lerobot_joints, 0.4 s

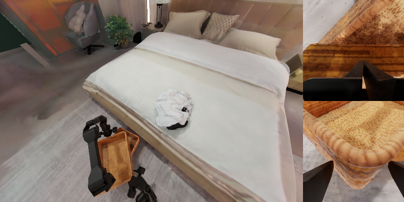R joints 74 170 59 71 -22 -16, 53 175 208, -17 79 -59, 98 20 -2, 75. L joints 64 177 121 -64 -5 6, 145 572 194, -29 -41 -87, 83 -56 -1, 0. Camera 238 92 1154, 45 34 -82, 59 -81 -1
{"right_j1.pos": 74.3, "right_j2.pos": 170.1, "right_j3.pos": 59.0, "right_j4.pos": 71.5, "right_j5.pos": -22.2, "right_j6.pos": -16.1, "right_grip.pos": 87, "left_j1.pos": 63.9, "left_j2.pos": 176.9, "left_j3.pos": 121.4, "left_j4.pos": -64.0, "left_j5.pos": -4.6, "left_j6.pos": 6.2, "left_grip.pos": 0}

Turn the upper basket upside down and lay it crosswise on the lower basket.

{"right_j1.pos": 74.0, "right_j2.pos": 168.3, "right_j3.pos": 58.6, "right_j4.pos": 70.3, "right_j5.pos": -22.2, "right_j6.pos": -16.4, "right_grip.pos": 80, "left_j1.pos": 63.8, "left_j2.pos": 175.7, "left_j3.pos": 119.2, "left_j4.pos": -64.4, "left_j5.pos": -4.4, "left_j6.pos": 6.2, "left_grip.pos": 0}
